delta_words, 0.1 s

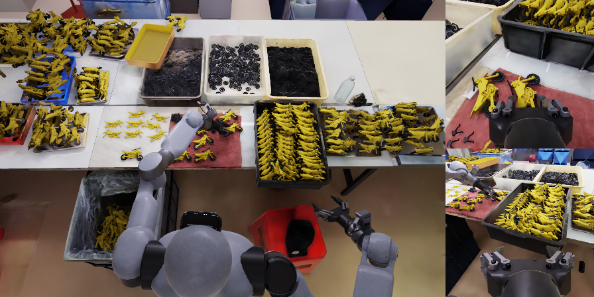R 421 1068 365, -28 59 75, 94 1 34, 90. L 60 1257 837, 65 70 28, 40 0 -92, 43. Camera 1274, 1 87 49, 100 -1 0

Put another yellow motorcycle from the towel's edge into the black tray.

L down 2 near 1 tipaway 0 close 19
